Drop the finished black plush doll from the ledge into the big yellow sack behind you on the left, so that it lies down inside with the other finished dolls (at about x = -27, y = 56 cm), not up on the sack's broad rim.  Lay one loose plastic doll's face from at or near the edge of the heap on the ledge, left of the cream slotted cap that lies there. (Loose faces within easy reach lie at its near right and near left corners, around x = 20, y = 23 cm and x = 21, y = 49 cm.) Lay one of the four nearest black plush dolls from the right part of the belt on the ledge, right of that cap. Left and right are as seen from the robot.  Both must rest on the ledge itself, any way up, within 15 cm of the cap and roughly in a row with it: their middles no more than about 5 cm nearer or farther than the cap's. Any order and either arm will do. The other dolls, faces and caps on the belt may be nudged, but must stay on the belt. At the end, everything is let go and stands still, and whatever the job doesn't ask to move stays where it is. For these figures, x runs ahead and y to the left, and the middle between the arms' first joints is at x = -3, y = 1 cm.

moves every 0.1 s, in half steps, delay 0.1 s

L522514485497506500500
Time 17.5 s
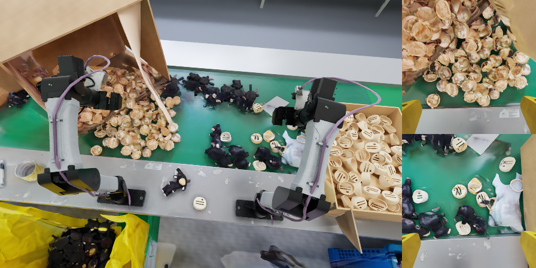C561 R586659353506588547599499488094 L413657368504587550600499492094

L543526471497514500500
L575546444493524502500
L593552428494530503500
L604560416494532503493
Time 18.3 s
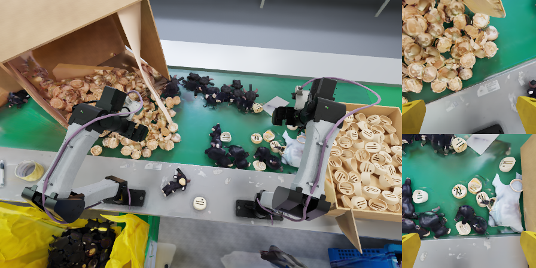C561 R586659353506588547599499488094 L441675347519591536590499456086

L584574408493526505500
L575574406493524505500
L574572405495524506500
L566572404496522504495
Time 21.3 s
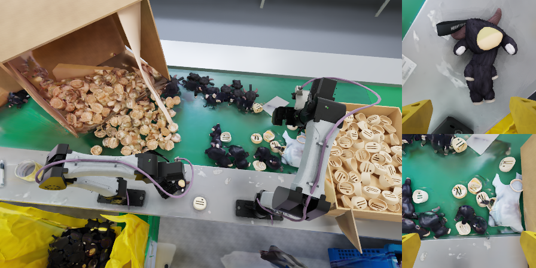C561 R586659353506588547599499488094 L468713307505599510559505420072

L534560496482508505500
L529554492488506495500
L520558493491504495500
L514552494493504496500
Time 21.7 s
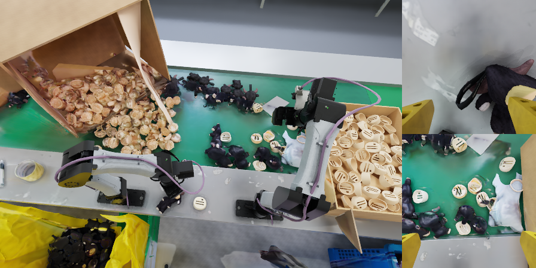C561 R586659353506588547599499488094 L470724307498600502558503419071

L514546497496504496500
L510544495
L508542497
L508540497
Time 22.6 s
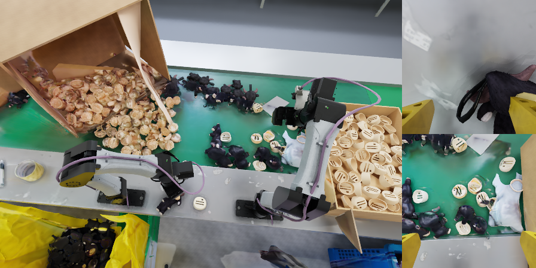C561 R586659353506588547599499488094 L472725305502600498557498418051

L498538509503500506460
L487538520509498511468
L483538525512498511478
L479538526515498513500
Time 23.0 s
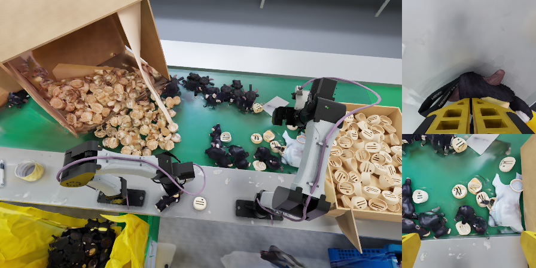C561 R586659353506588547599499488094 L474726304505600496556494418001

L481510509506500511500
L504466504
L514424502
L514394502498502493500
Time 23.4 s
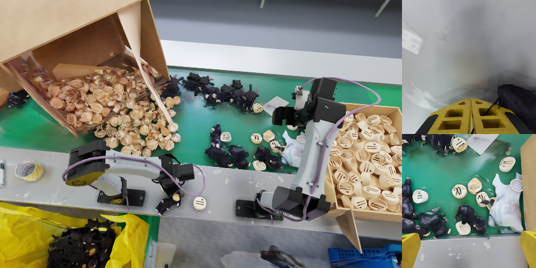C561 R586659353506588547599499488094 L470730307497600501557503418000

L509384508497500494500
L494390513
L482412516494502503500
L478426515493504505500
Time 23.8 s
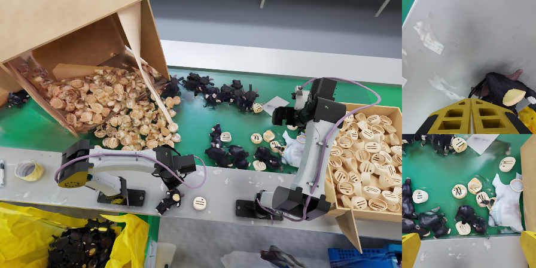C561 R586659353506588547599499488094 L473713310501600502559501419000

L483448506494506503500
L489462498494506500500
L494474492496506499500
L500476492496504496500
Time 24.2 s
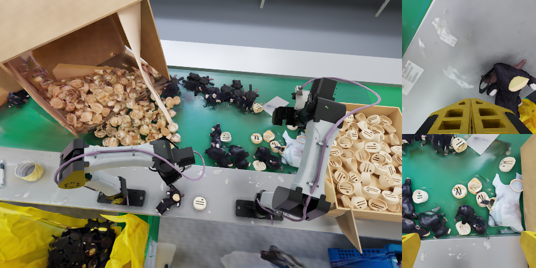C561 R586659353506588547599499488094 L471710312497600501558503418000

L505476494497502494500
L507476495497502492500
L507478495497502492500
L505486494497500494500
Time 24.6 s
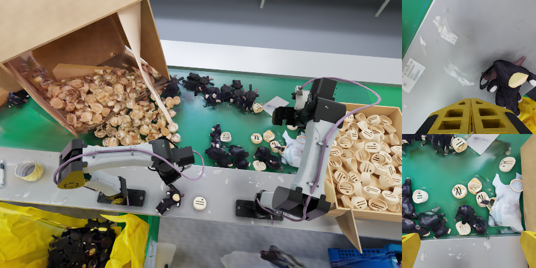C561 R586659353506588547599499488094 L471708312498600502557502418000

L503494494
L501500496
hold
hold
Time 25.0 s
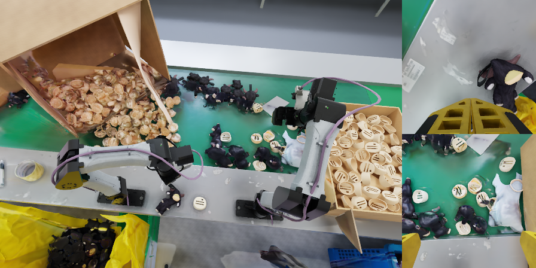C561 R586659353506588547599499488094 L471707312500600501557501418000

hold
hold
L497508476500494500540
L494514451500488500540
L485524421500480500540
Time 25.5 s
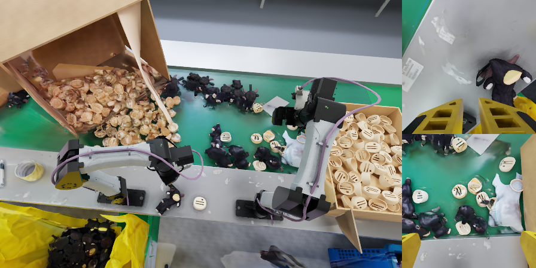C561 R586659353506588547599499488094 L471707310500600500557500418027

L479532405500472500531
L479542408500466500523
L483548414500462500508
L489566444501466499500
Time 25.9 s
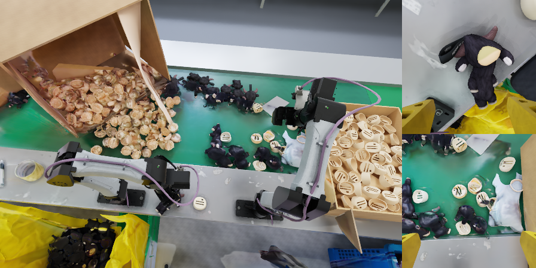C561 R586659353506588547599499488094 L468711294499600500561501421069

L497578468500472497500
L502584489500480497500
L508582497501486496500
L511568499501492496500
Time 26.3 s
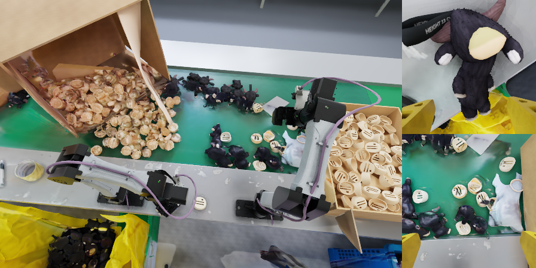C561 R586659353506588547599499488094 L466721289497600500569502428069

L511556499500494494500
L510538498501496496500
L503526500
L500518500
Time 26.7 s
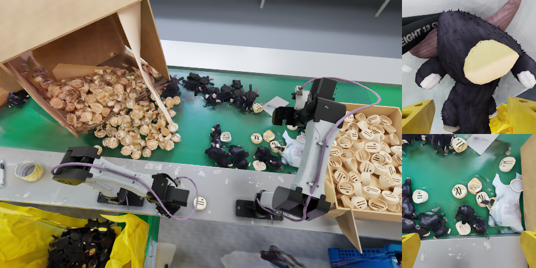C561 R586659353506588547599499488094 L468728288500600499571500430069

L493514502
L490516502
L487516502
L489512503503500503460
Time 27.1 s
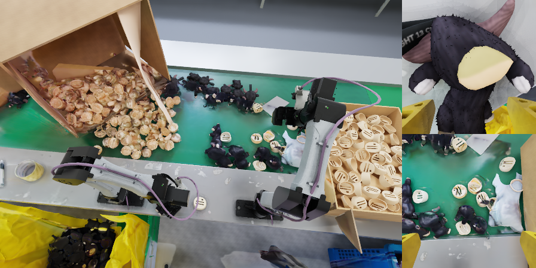C561 R586659353506588547599499488094 L468729288500600499572499430069

L494506503501500501460
L500502503501500499460
L500502503501500499460
L500500503501500499460
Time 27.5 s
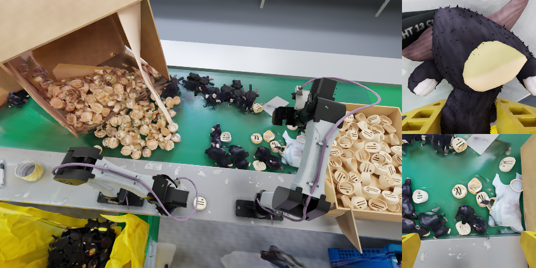C561 R586659353506588547599499488094 L467730288499600499572500430040

L500500503501500499460
L500482503
L500464503
L500432503
L503404503
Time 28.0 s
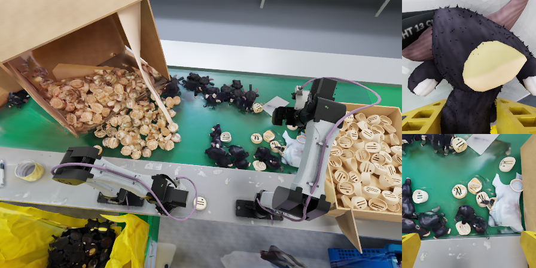C561 R586659353506588547599499488094 L466728289499600500572501430040

L506392511
L497396519
L486416528500502508490
L483430528502504510490
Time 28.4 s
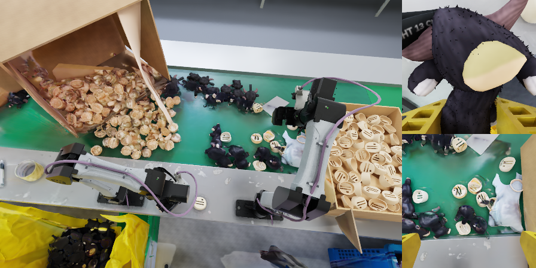C561 R586659353506588547599499488094 L470713290503600500573498431040

L482452519500504508490
L486468509500506506490
L489480503499504504490
L494480503
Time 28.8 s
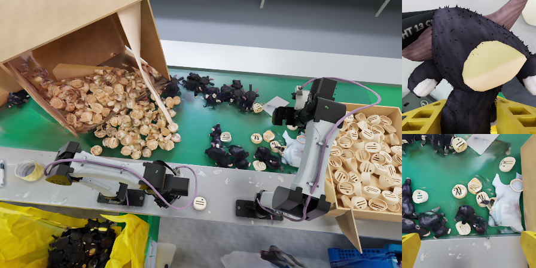C561 R586659353506588547599499488094 L468709292499600501573501431040

L500480503
L501480501
L503484500
L500490500
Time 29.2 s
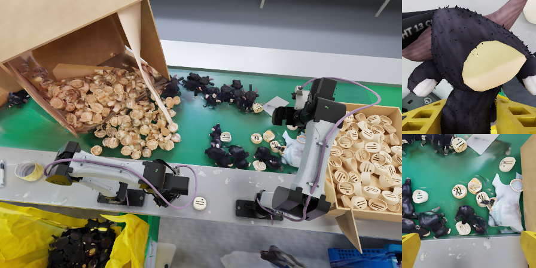C561 R586659353506588547599499488094 L468708293499600501572501431040

L499496499
hold
hold
hold
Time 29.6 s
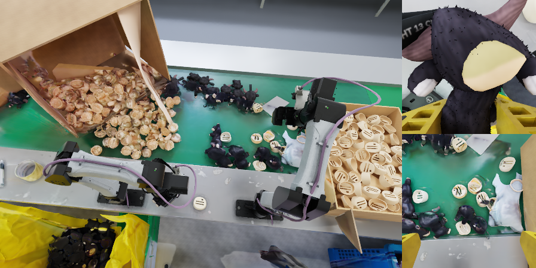C561 R586659353506588547599499488094 L467707293499600501572501430040

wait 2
L501494528499494499490
L501490558500488497490
L495482604501478499490
L486478628501474501490
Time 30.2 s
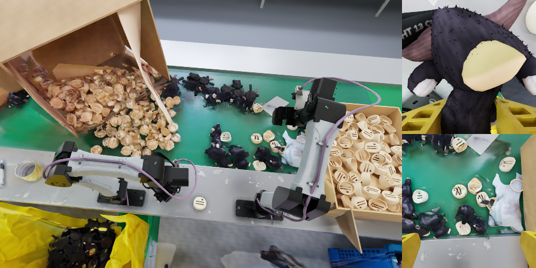C561 R586659353506588547599499488094 L468705301500600500578499437040

L473478646501472501490
L460484648500476503490
L437496640499478507490
L420504632497480506490
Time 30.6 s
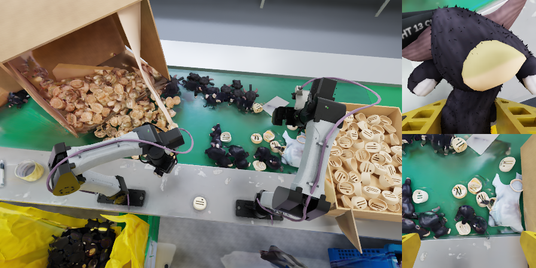C561 R586659353506588547599499488094 L464701324502600501590498456040

L398506615497480506490
L384506603497480503490
L369506581497482503490
L361506566497482503490
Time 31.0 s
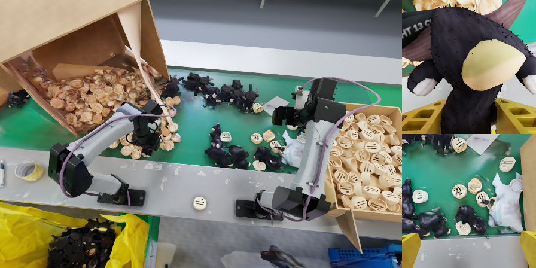C561 R586659353506588547599499488094 L446701344501600501597499476039

L355508543497482503490
L350508528496482502490
L345508507496480502490
L345508491496480502490
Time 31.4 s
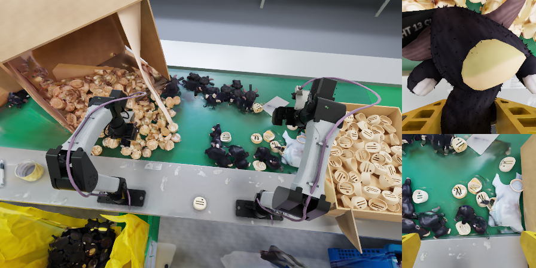C561 R586659353506588547599499488094 L420701352501600501600499496039

L350506471497482500490
L352506457497482500490
L357506440497482500490
L362508428497482500490
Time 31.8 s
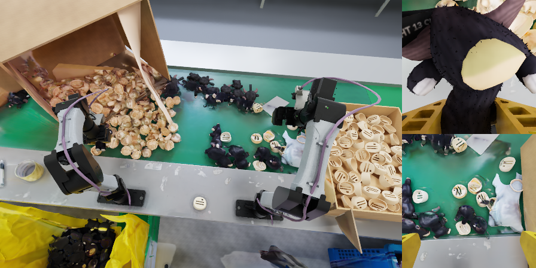C561 R586659353506588547599499488094 L393701347500600501598500517039

L373508411497482500490
L379508401497482500490
L390508389497484500490
L398508383499484499490
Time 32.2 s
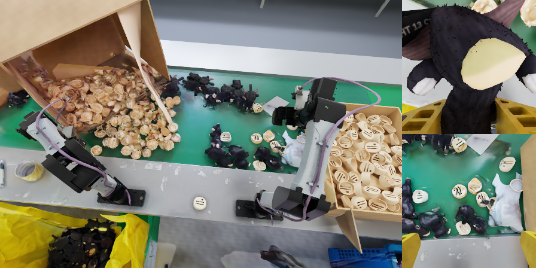C561 R586659353506588547599499488094 L369701328500600500592500539039

L411512372499484499490
L418516368500484500490
L429522362500486500490
L434524359499486501490
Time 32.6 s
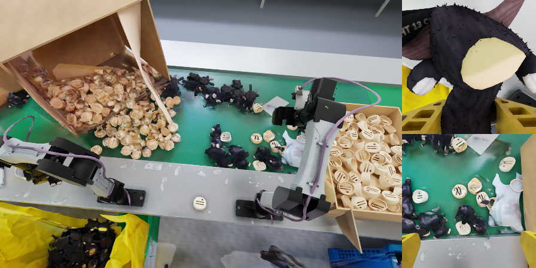C561 R586659353506588547599499488094 L358702307501600500585499553039

L448530355499488501490
L458536350500488503490
L470542348500488503490
L476546345500488503490
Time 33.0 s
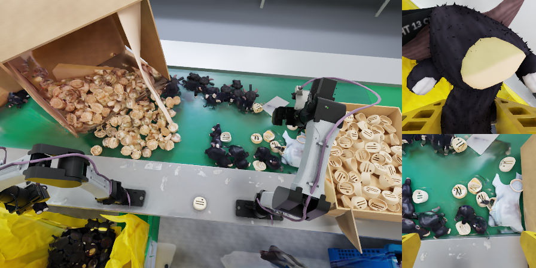C561 R586659353506588547599499488094 L351705282502600500576498565039

L483550346499490504490
L487554345499490504490
L492580360497492503490
L493602374497494503490
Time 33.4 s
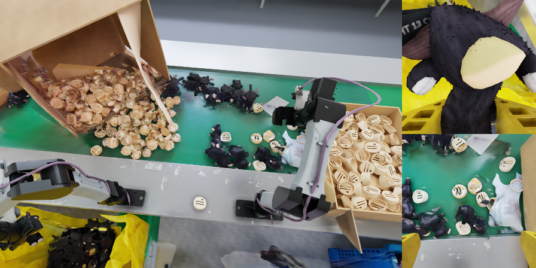C561 R586659353506588547599499488094 L351714253501600501566499575039

L490636413499498501490
L489658438
L490678469
L494686486499502504490
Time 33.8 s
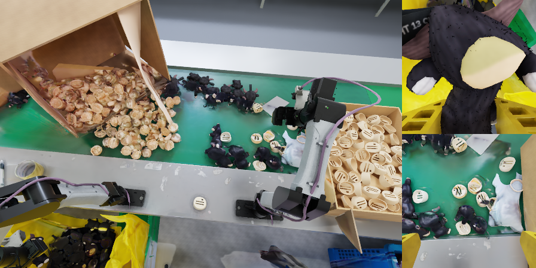C561 R586659353506588547599499488094 L351732242502600502564497577039

L491686489497502506490
L490682488495500509490
L487678488495500509490
L491672492495500509490
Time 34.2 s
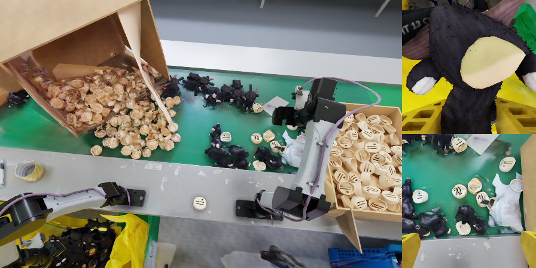C561 R586659353506588547599499488094 L352763241504600503565496576039

L493652493496500507490
L491632495496500507490
L487598491495500509490
L487576491495500509490
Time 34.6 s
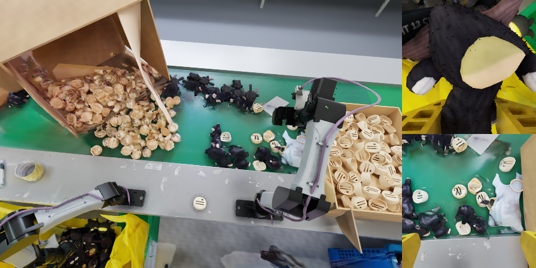C561 R586659353506588547599499488094 L351785241503600502565497576039

L496548496497500506490
L501532501
L507522507500500500540
L510520509501500499540
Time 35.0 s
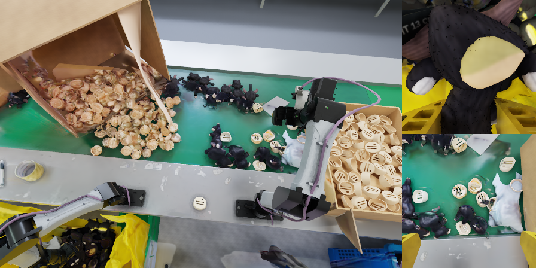C561 R586659353506588547599499488094 L349788240500600500565500576042

L513520512503498497535
L515520513
L515518513
L512514511
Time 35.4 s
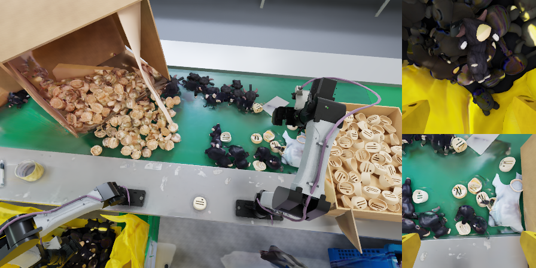C561 R586659353506588547599499488094 L350789240500600499565501576079

L509508508
L506504505
L506502505
L506502505
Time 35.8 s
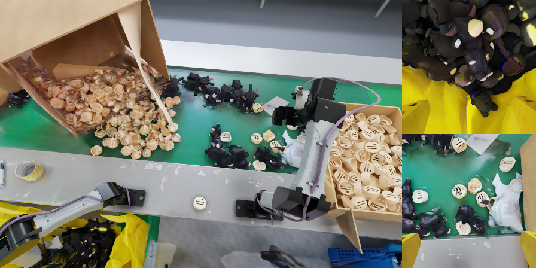C561 R586659353506588547599499488094 L350791240500600500565500576079

L504502504
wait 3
L499470501
L499440501501500501500
L499388501
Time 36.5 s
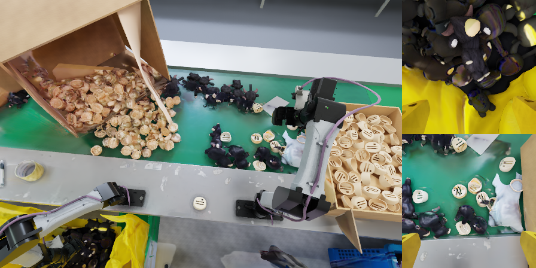C561 R586659353506588547599499488094 L352791242502600501565498576079

L487338494499502507500
L480308487499502510500
L486306495500502508500
L502314507506502503500
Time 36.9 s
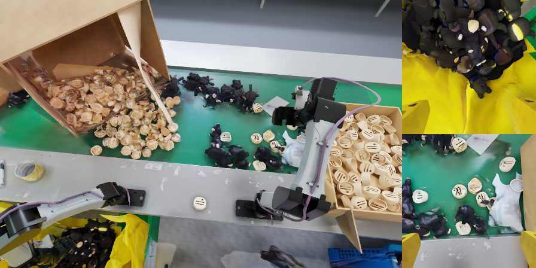C561 R586659353506588547599499488094 L350768240498600499564502576079

L514322518510502498500
L514320523513502498500
L508312524510504501500
L508312545510508501496
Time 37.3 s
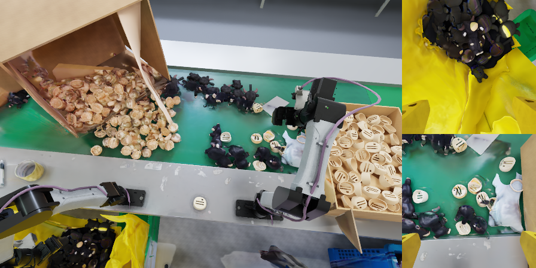C561 R586659353506588547599499488094 L349742240497600500564502577079

L510318569510514501500
L515350614513522501500
L515378649514530502500
L516408672516536504500
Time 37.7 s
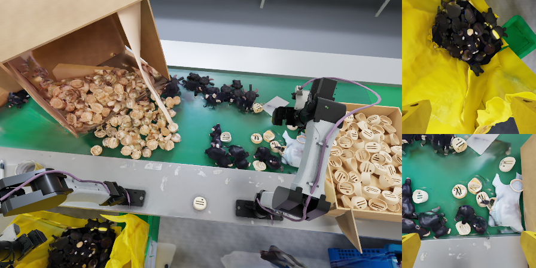C561 R586659353506588547599499488094 L349717249494600501569503572076

L522430677516536504500
L525444677516534504500
L525450674516534504500
L529456673517534508500
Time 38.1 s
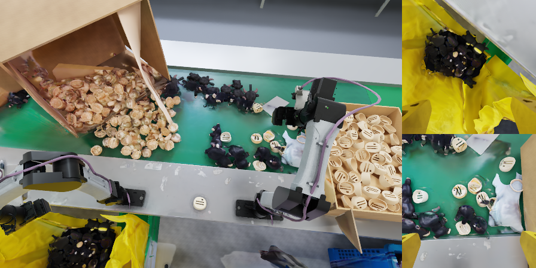C561 R586659353506588547599499488094 L350707280494599509585500552076

L533464671517536508500
L544480668519536506500
L549492666519538506500
L554510660519538506500
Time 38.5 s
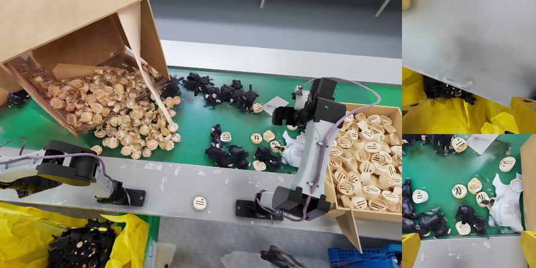C561 R586659353506588547599499488094 L355704304496599516595499532076

L552518656517536508500
L549524648516534509500
L546526645513532509500
L538524627513526509500
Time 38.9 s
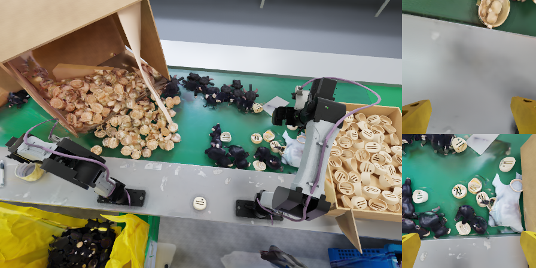C561 R586659353506588547599499488094 L368711332503598521600496504076

L531524612513522509500
L519520585510514507500
L513514569510510507500
L502502545510504507500
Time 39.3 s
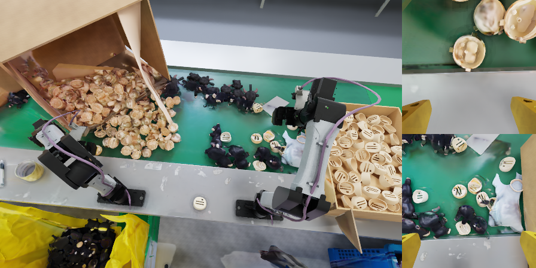C561 R586659353506588547599499488094 L374716346505597522600497491076

L497496527509500505500
L494492516507500504500
L495492512506500503500
L496492510506500503500
